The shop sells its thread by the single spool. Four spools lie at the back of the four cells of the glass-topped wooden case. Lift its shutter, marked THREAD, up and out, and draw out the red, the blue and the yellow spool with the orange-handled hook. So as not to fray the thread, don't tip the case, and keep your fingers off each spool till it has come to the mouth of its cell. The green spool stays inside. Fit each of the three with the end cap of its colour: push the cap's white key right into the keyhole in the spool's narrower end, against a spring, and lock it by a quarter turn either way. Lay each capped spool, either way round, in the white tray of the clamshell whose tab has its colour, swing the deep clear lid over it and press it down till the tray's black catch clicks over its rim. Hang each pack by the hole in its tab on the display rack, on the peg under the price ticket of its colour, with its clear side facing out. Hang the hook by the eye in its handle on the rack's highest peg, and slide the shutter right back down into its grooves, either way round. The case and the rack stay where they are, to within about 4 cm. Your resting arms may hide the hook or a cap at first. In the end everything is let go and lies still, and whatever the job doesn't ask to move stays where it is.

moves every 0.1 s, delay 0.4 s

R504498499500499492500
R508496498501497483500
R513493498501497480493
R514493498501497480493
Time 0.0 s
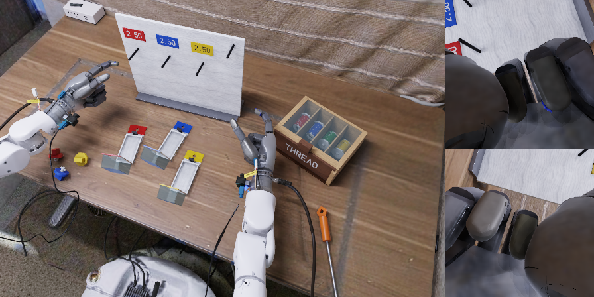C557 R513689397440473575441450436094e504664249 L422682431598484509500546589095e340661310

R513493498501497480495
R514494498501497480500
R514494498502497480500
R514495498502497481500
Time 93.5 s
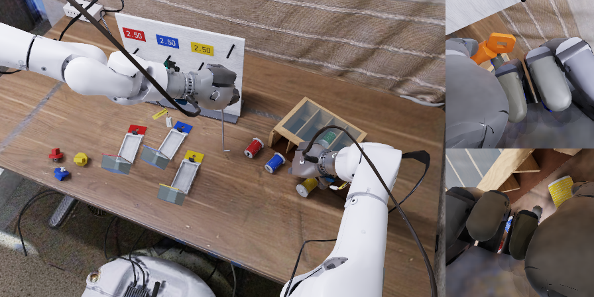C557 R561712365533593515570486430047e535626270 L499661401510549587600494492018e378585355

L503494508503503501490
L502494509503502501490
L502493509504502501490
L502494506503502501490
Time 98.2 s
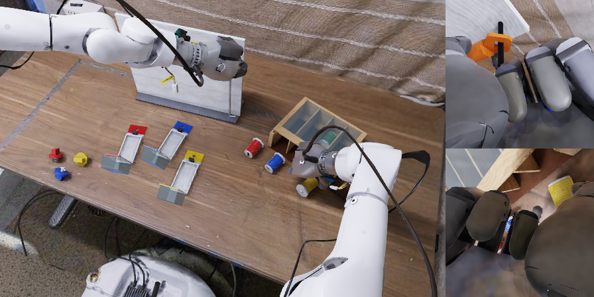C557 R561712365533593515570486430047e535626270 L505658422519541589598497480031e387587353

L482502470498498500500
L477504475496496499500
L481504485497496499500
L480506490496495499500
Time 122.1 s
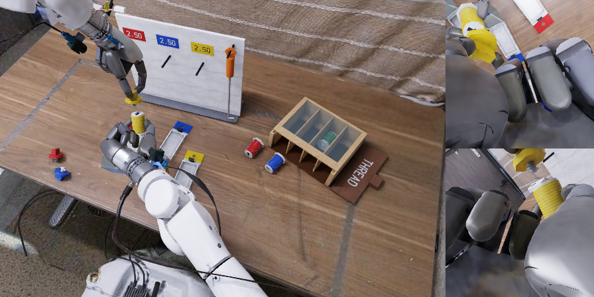C557 R448674383513510599599493487029e523650250 L446658392494584446511554583024e366553345

L501502498
L500502499
L500502499
L501502499
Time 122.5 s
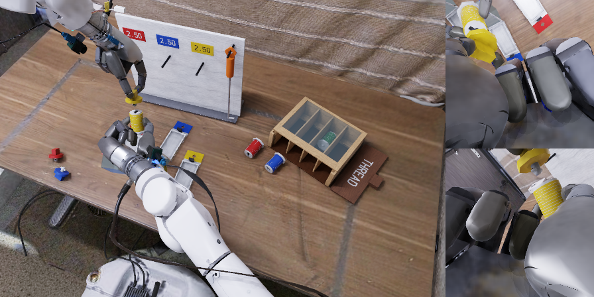C557 R447673384513510599599493487029e524649251 L447658392495584446511554584024e366552345

L501501499
hold
hold
hold
R500499501499500499490 L500501500499501499490
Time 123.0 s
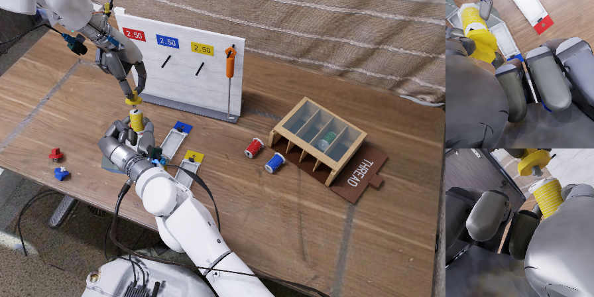C557 R447672384513510599599493487029e524649252 L447658391494584446511554583024e366553345

R500497502 L500503499498502498490
R499495502 L499505499
R499495503 L499505498
R499494503e504494508 L499506498
R499493504e505493508 L499507496
R500495503 L499505496
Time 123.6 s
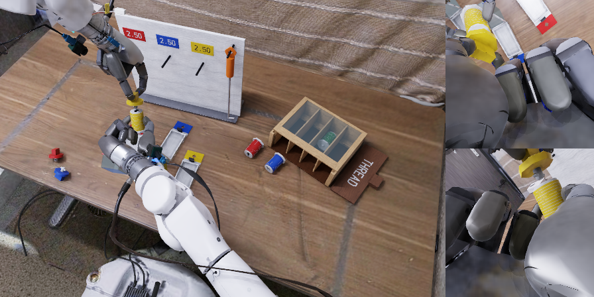C557 R447672384514510599599492487029e525649252 L447659391495583445513555582024e366553346

R500496501 L499503497
L499502497
R500498500 L499502497
R500498501 L499501498
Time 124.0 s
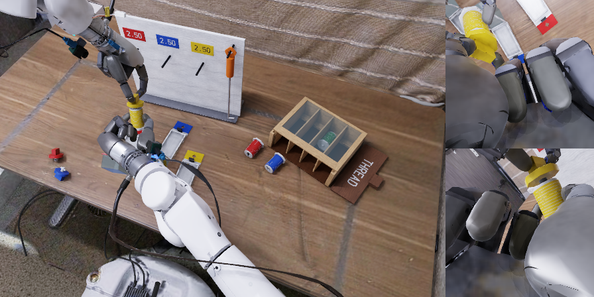C557 R447670385514511598599492487029e526647254 L447660391495583445513555583024e365554346

R499498501 L499501498
R499498501 L499501498
L499501499
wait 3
R501500500500497502490 L500501499500507496490
R501500500500494504490 L500501499500513493490
R501500500500493504490 L500501499500515491490
R502499501500493504490 L501500500500515490490
R502499501500493504490 L501500501499514491490
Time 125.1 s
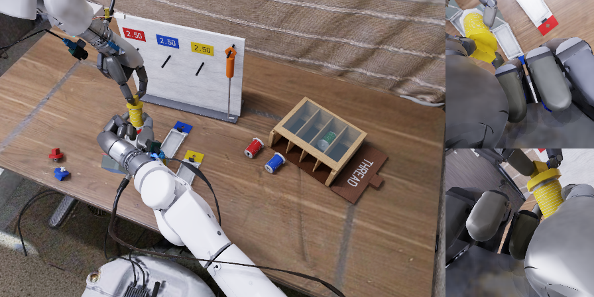C557 R447670385513511599599492488029e526647255 L447661390495583445515555582024e364555346

R502499501501493504490 L501500501499513491490
R503499502501493504490 L501500501500513491490
R503499502500494504490 L501500501500512492490
R503499502500494503490 L502500501499512492490
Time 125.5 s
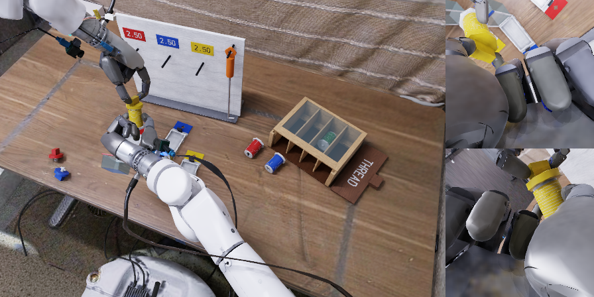C557 R446670385502512599600499498029e527645254 L446661390493585447539551576024e358559348

R502500502500494503490 L501501501499512492490
R502500502500495504490 L501501502500512492490
R502500502500495504490 L501501501500511493490
R502500502500494504490 L501501501500511493490
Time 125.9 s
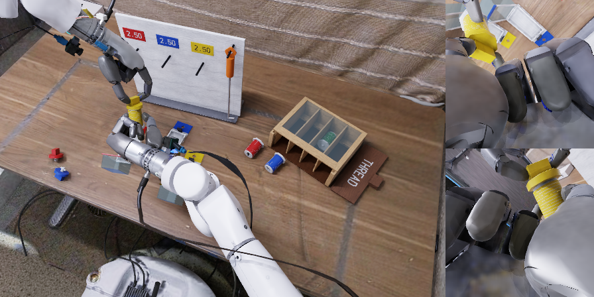C557 R447670385491512599600504508029e528644255 L446661390492585448559546567024e356566351

R502501502500495503490 L502501502500511493490
R502501502500495503490 L502502502500511493490
R501501502500495503490 L502502501500510494490
R502501503500496503490 L502502502500509494490
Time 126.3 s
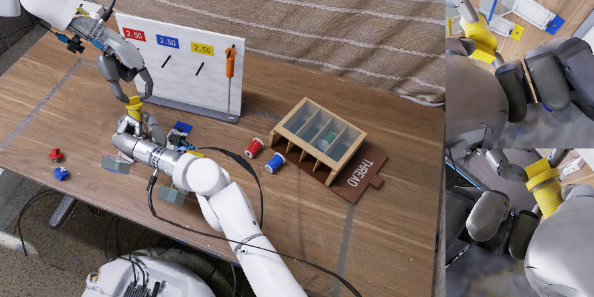C557 R447670385482511598598510517029e527645257 L446660390493586449574539555024e357575353

R502500502500496503490 L502501502500508494490
R502501502500497502490 L502502501500507495490
R502501502500498502490 L502502501500506496490
R502500502500497502490 L502501501500506496490
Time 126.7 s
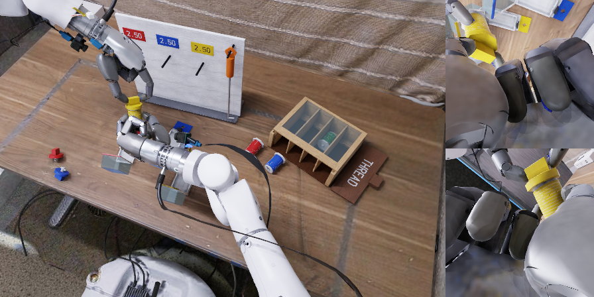C557 R446670385474510596596514525029e526645260 L446661390492587451585532542024e362584355

R502501502500497502490 L502502501500506495490
R502503501 L503500502500503497490
R503506500e504495502 L503499503
R502504499e505494502 L502497502
